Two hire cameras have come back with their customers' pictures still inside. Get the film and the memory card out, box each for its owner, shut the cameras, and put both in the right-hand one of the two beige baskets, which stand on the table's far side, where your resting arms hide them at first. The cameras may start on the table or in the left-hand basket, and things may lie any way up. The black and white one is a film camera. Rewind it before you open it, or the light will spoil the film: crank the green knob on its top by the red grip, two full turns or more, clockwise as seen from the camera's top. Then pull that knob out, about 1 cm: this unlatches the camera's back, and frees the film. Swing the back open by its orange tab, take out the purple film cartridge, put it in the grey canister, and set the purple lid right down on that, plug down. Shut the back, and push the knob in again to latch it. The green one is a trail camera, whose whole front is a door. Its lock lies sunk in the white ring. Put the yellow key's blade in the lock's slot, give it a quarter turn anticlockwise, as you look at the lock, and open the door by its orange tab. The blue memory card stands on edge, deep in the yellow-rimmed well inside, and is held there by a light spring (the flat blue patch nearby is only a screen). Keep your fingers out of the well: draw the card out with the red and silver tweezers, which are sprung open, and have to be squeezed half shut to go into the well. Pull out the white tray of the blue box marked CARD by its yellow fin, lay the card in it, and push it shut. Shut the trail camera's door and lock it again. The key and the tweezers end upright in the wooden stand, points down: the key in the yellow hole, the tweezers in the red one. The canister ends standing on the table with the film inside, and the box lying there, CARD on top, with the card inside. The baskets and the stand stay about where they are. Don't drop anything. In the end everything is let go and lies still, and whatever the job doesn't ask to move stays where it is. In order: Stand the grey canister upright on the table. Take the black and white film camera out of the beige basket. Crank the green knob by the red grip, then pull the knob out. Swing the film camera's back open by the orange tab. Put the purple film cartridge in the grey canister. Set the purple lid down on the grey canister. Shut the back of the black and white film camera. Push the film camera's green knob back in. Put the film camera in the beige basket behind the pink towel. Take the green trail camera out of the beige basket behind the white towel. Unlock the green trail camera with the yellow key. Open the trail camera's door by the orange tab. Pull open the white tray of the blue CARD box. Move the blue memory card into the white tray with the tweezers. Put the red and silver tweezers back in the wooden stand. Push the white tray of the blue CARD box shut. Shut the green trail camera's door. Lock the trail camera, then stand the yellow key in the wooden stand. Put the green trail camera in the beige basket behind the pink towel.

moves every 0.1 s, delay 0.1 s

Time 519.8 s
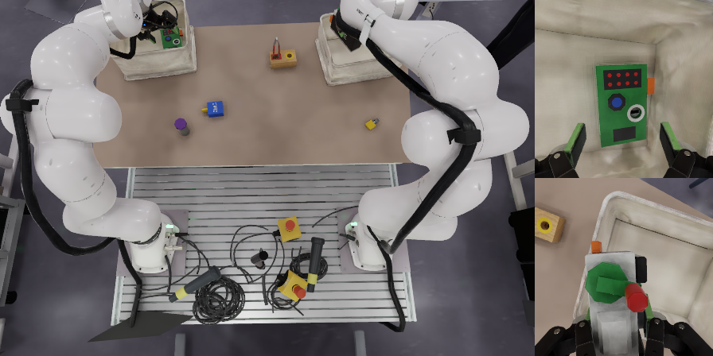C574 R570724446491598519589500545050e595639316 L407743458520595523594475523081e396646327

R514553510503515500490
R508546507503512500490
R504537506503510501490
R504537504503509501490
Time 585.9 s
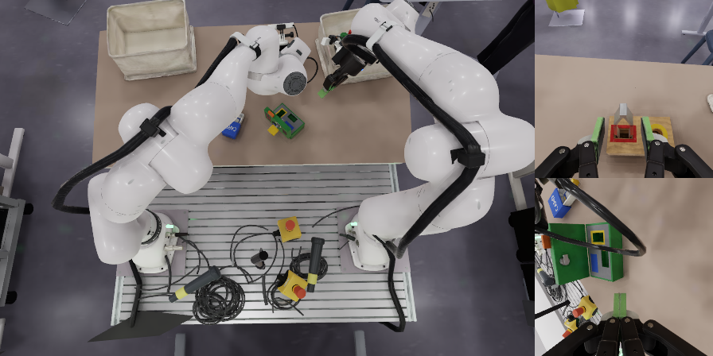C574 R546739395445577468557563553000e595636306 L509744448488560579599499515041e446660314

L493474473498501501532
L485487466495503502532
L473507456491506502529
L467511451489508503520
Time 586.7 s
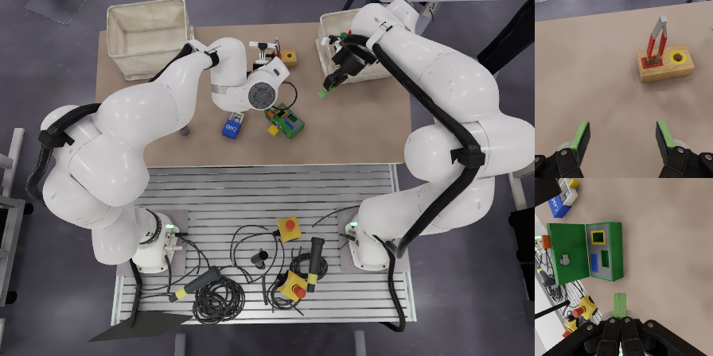C574 R546739395445577468557563553000e595636306 L493742415499576564600506495073e417640303

L465514447482517500500
L465514447486514500500
L468515446491510500500
L466514448494506499500
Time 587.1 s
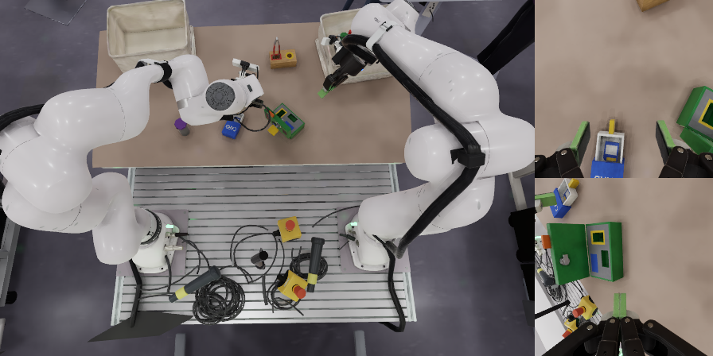C574 R546739395445577468557563553000e595636306 L480748392511589544596502471073e394636298

L468511455498503500500
L472509460499502500500
L478507468
L480507472
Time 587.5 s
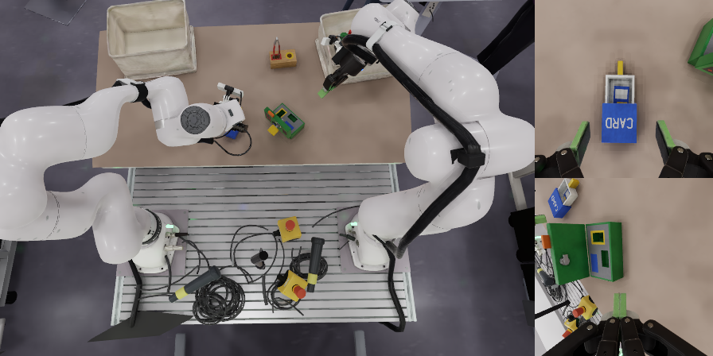C574 R546739395445577468557563553000e595636306 L469753374514591540594500466073e376637291

L488503485
L496500496
L501498503
hold
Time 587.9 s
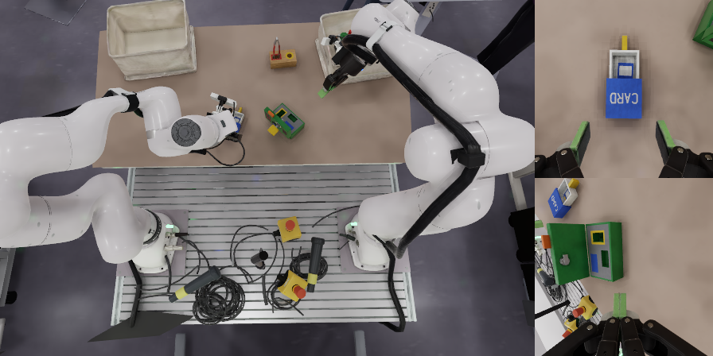C574 R546739395445577468557563553000e595636306 L465754368514591540594500466073e371639287

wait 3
R487503502 L503508505500501500500
R473506505 L505515509500503500500
R464509507 L506521511
R466509508500499499500 L504519510
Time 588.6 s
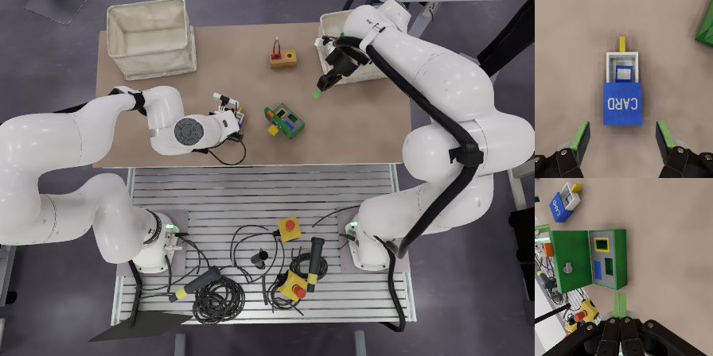C574 R539740395445577468558562553000e594637307 L466758370515591539593500464073e376637289

R468507508501498499500 L503514508
R464507508501497498500 L502512507
R453512509503492495500 L502506505
R444516511505487493500 L501502502
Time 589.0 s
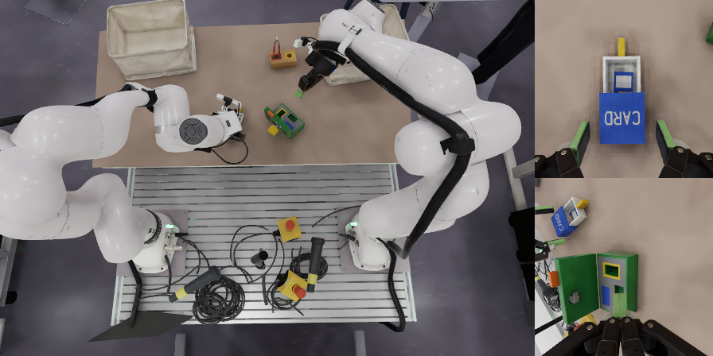C574 R525744397449580468557560557000e590639314 L467764373515591539593500464073e385636293

R437516513506481490500 L500499501501500499460
R441515514505477488500 L499499500501500500460
R453511514503482490500 L499499500500500500460
R462509511501487493500 L499500499500500500460
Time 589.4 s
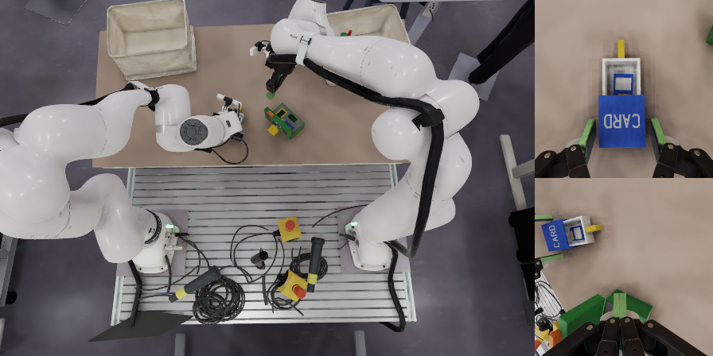C574 R500750400470588464545546576000e580647327 L468764373515590540593500464056e386636293

R471507508500491496500 L499499500500501500460
R470506507500492496500 L499499500500500500460
R468508507500493496500 L499499500500500499460
R469508507500493496500
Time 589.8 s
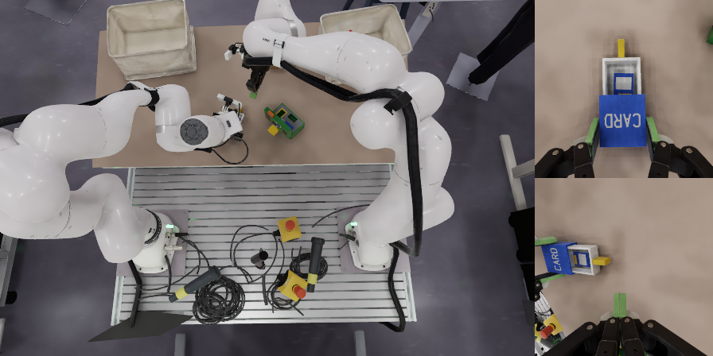C574 R486754402481591462537542583000e572656337 L468764373515591540593501464051e386636293

R482503505499496498500
R495500503
R505498502
R502499500
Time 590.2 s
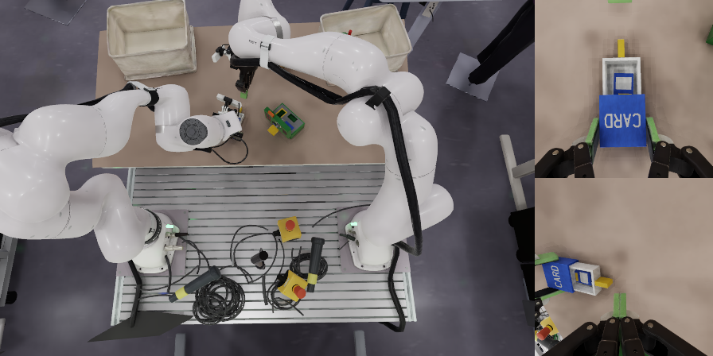C574 R480755403486591461534541584000e566662341 L468764373515590540593500464051e386636293

hold
hold
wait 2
R498510496
R496520492
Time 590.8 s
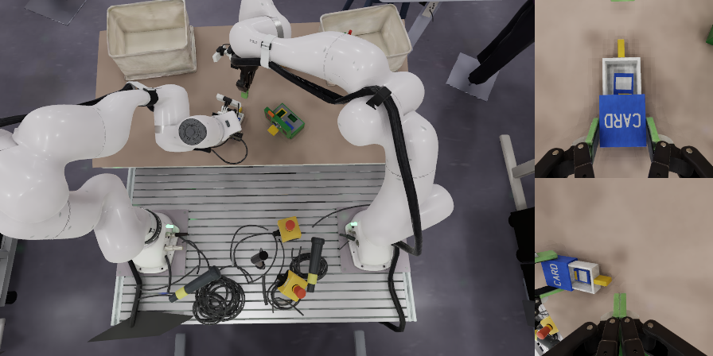C574 R480756403486591461534542584000e567662341 L467764373516590540593500464051e386636293

R494526489499500499500
R494522489
R493510488
R493503485
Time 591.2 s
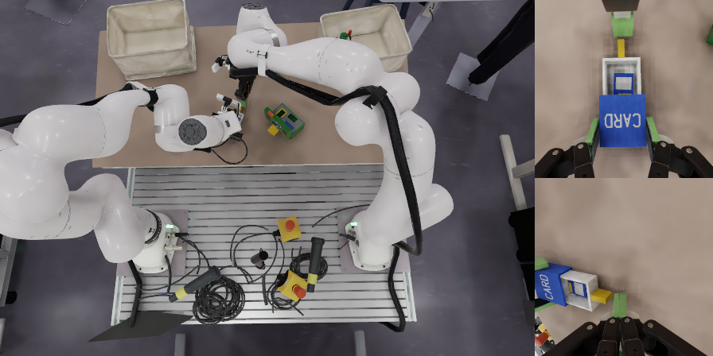C574 R478764398486590459534543584000e565663342 L467764373516590540593500464050e386636293

R493499483
R494499485
R496500490
R497500492
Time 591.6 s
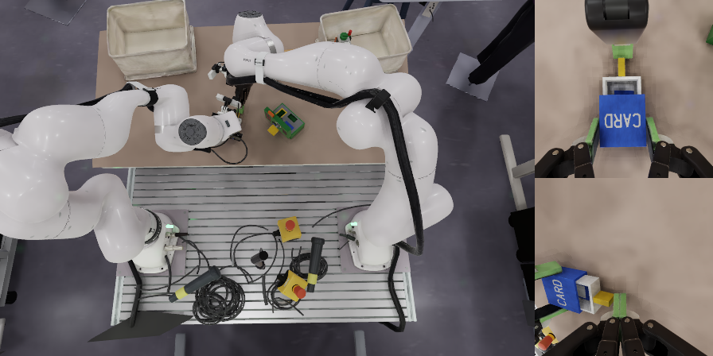C574 R475765392487590460534543584000e565661339 L467764373516590540593500464050e386636293

R496500492
R496500492
R497500494
R497500494
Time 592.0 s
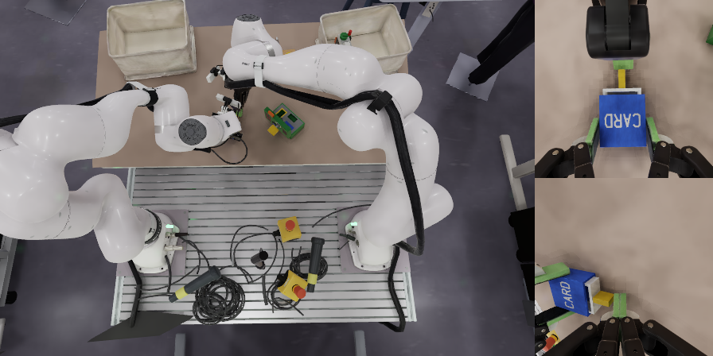C574 R474765389487590459534543584000e565660338 L467764373516590540593500464050e386636293

R497500493
R497500494
R499500497
R499499497
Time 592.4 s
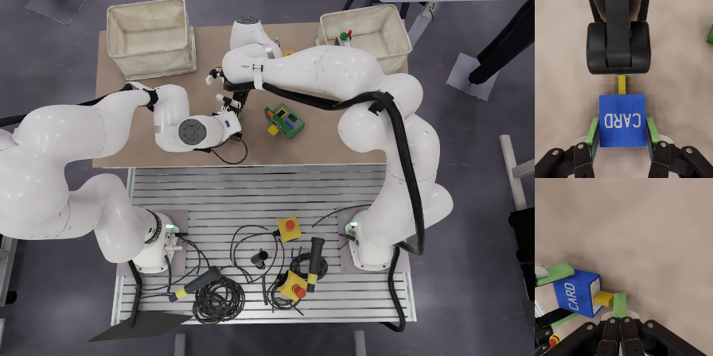C574 R474765388487591460534542584000e565659337 L467764373516590540593500464050e386636293

R499499497
R499499497
R499499497
R499500497
R499500497
R499500498
R499500498
R499500498
R499500497
R499500497
R499500498
R499500498
R499500498
R499500498
R498500498
R499500498
R499500498
R498500498 L500500500500500500523
R498500498 L500500500500500500523
R499500498 L500500500500500500523
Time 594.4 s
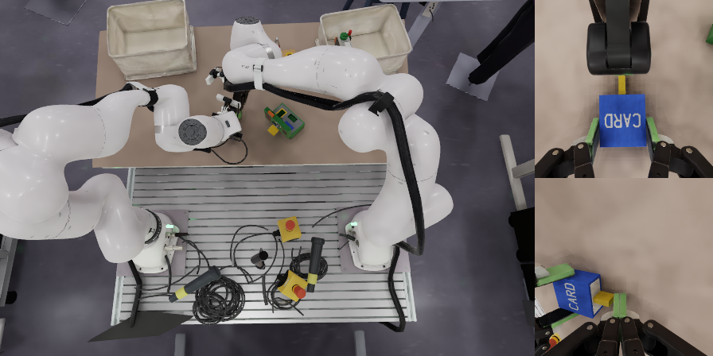C574 R474765387486591460534542584000e565659337 L468764373516590540593500464053e386636293

R500500500 L500501499500500501517
R502500502 L498489495499500501508
R501500502 L498474493
R501500502 L487464501499497499500
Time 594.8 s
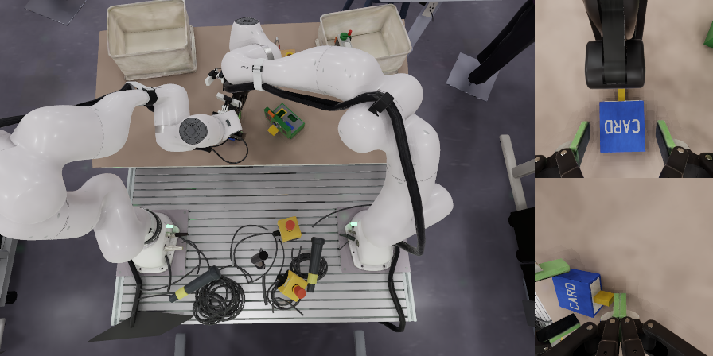C574 R473765387486590459534543584000e565659337 L468760373515590540593500464074e383636292

R501500502 L477467509499495498500
R504494508 L470470521498493497500
R507488514 L467467527497492496500
R512473511504503497500 L469471526497493497500
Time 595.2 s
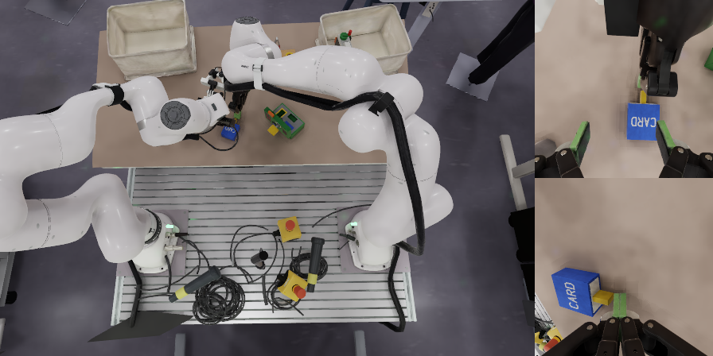C574 R473763388486590460534543584000e566658336 L458746379515590541596496472074e367640284

R515465502507505493500 L475478520498494497500
R522457483514509487500 L481488515498494498500
R529457474519512483500 L481490517498494498500
R534463469523515482500 L481500516498494497500
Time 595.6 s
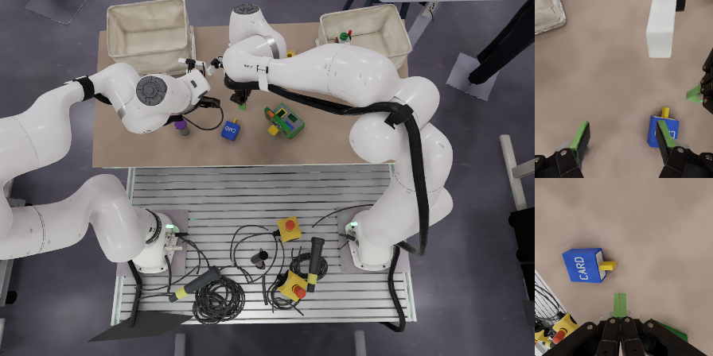C574 R481748387494596473547526584000e570650326 L447737388515590540598492482074e359643280

R535468469524516483500 L482509515498493496500e500500504
R529481478520512487500 L491510508499496497500
R521489484516509491500 L499504503
R516495489514508494500 L504500498
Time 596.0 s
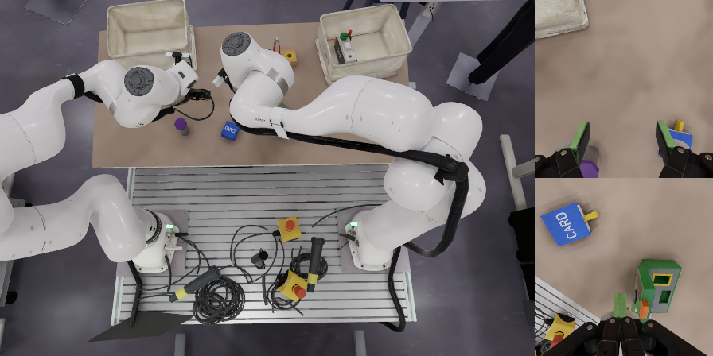C574 R493735375512599504565489575000e579638302 L441738393516590540599487490074e359643281

R517496488515508493500 L501501498
R510497491509505496500
R503499498503501499500
R500500506
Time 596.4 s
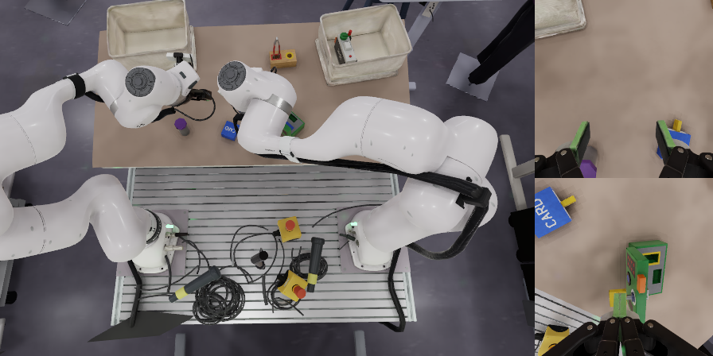C574 R499734370519596518570474567000e583636294 L441738393516590540599487490074e359643281

R499500504
hold
hold
hold
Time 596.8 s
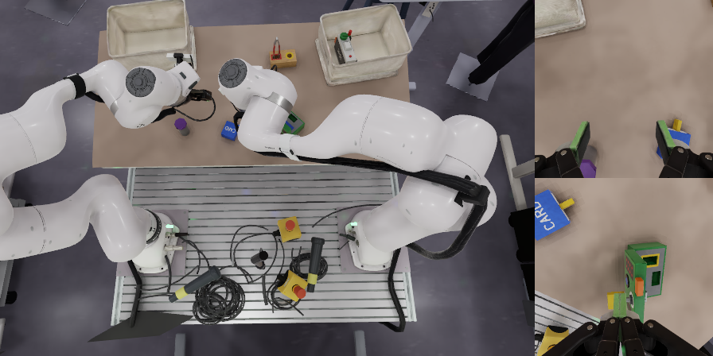C574 R498734371519597517570474567000e583636295 L441739393516590540599487490074e359643281

hold
R503511504
R506522506
R509522510
R510511511500499502500
R514497513497499504500
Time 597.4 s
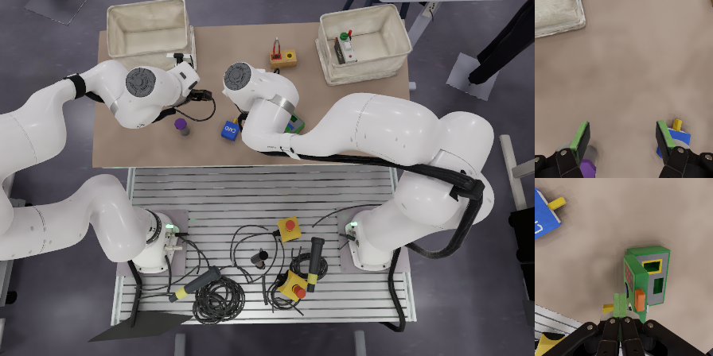C574 R501741374519597517570475567000e582636297 L441739393516590540599487490074e359643281

R518493514495500506500
R520494517494500507500
R519497516494500507500
R519503515494500507500
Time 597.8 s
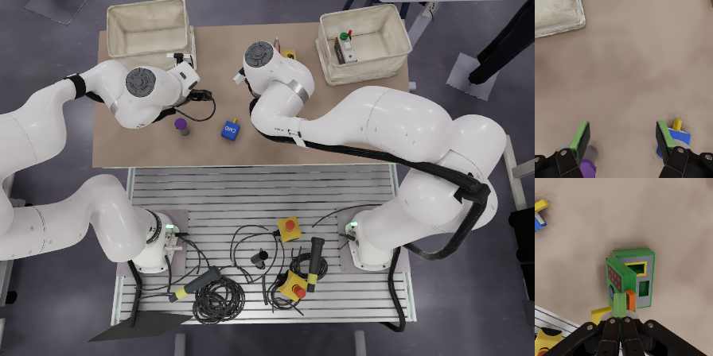C574 R507739381511599510572485568000e585636296 L441739393516590540599487490074e359643281

R519505516495499507500
R517509515495499507500
R517512514494500506500
R513516512494500506500
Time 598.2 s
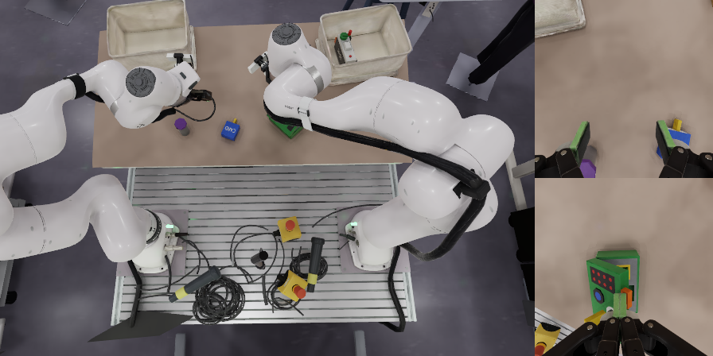C574 R515741387502600501572498569000e587636298 L441739393516590540599487490074e359643281

R510517511495499506500
R505512506497499505500
R504510503497500504500
R502509502498500503500
